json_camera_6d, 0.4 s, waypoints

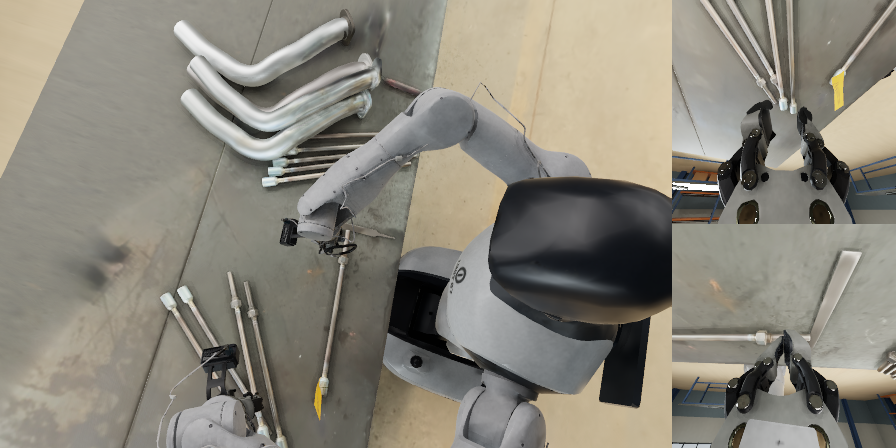R -5 47 1057, 11 28 95, 17 -95 26, 0. L -193 375 816, -1 24 97, 98 -18 5, 33. Camera 1086, 1 -24 -97
{"right": {"position": [-0.005, 0.047, 1.057], "rotation": [-0.979, -0.132, 0.155, 0.169, -0.952, 0.255], "gripper": 0.000}, "left": {"position": [-0.193, 0.375, 0.816], "rotation": [-0.192, -0.952, 0.239, 0.981, -0.184, 0.052], "gripper": 0.033}}

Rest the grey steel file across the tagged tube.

{"right": {"position": [-0.002, -0.015, 1.057], "rotation": [-0.967, -0.249, 0.051, 0.254, -0.939, 0.234], "gripper": 0.033}, "left": {"position": [-0.193, 0.375, 0.816], "rotation": [-0.191, -0.952, 0.240, 0.982, -0.184, 0.052], "gripper": 0.033}}
